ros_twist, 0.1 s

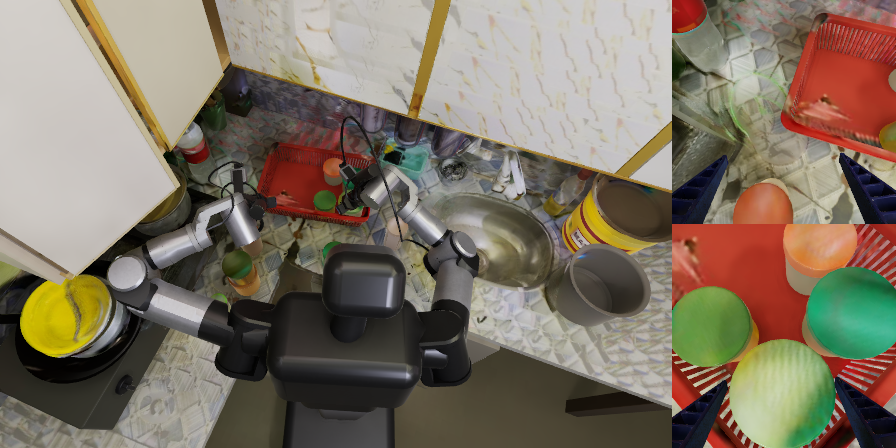R 522 -5 96, 40 34 -85, 65 -76 0, 97. L 433 306 207, 67 13 -73, 20 -98 0, 102. Camera -193 20 1269, 47 1 -88, 5 -100 1

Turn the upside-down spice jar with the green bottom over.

right_twist: {linear: {x: 0.004, y: 0.001, z: 0.063}, angular: {x: 0.00, y: 0.00, z: 0.00}}
right_gripper: {position: 0.096}
left_twist: {linear: {x: 0.000, y: 0.000, z: 0.000}, angular: {x: 0.00, y: 0.00, z: 0.00}}
left_gripper: {position: 0.103}
